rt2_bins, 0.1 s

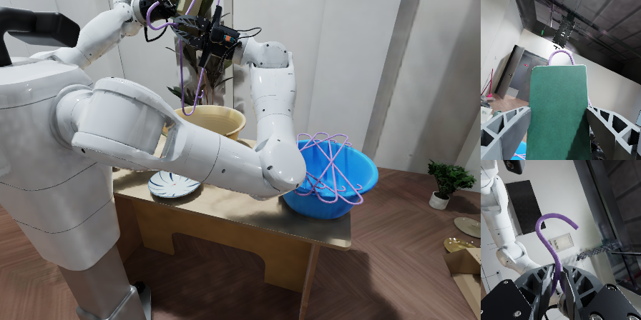R 346 -82 581, -27 91 32, 41 -19 89, 13. L 504 -23 642, 0 -98 21, -91 9 40, 58. Camera -286 -516 637, 79 33 -51, 38 -92 0

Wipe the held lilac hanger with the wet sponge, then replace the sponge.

0 128 128 128 128 128 128 255 125 130 117 135 128 132 200
